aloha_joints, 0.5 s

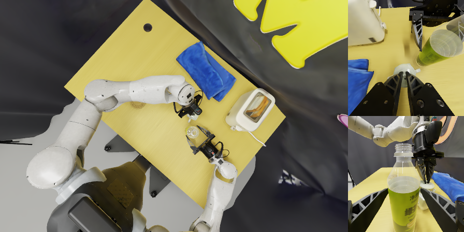R joints -75 -41 58 -85 42 -12 63, 383 -93 119, 12 98 -15, 99 -12 0, 78. L joints 22 -66 -18 -75 -11 38 -69, 470 -29 118, -3 -47 -88, -100 8 0, 7. Camera 351 11 905, 4 4 -100, 66 -75 0
[0.390, -1.150, -0.319, -1.308, -0.192, 0.662, -1.198, 0.08, -1.312, -0.715, 1.005, -1.478, 0.733, -0.201, 1.105, 0.95]

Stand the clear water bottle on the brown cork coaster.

[0.390, -1.150, -0.319, -1.308, -0.192, 0.662, -1.198, 0.00, -1.309, -0.742, 0.991, -1.432, 0.715, -0.233, 1.114, 0.88]
